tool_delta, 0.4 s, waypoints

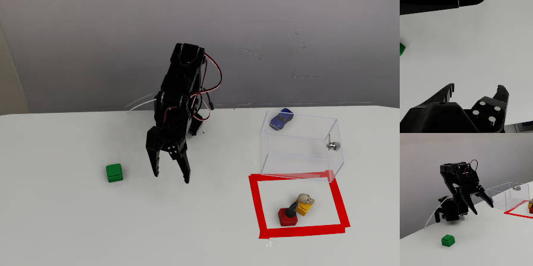R -26 642 386, -10 88 -46, 95 -5 -31, 53. Camera 730, 5 79 61, 100 -6 0

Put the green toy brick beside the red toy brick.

R500429495521525558501
